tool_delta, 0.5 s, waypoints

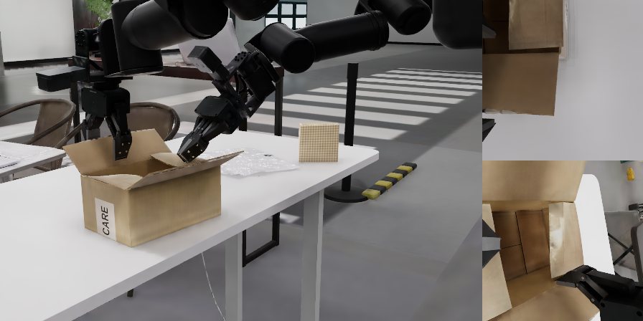R -101 248 1032, -59 66 -46, -61 0 79, 0. L -255 247 1035, -5 100 5, -74 -7 67, 79. Camera 373, 0 25 97, 100 0 0

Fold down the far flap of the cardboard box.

R498500500500499500500 L499451455491500499448
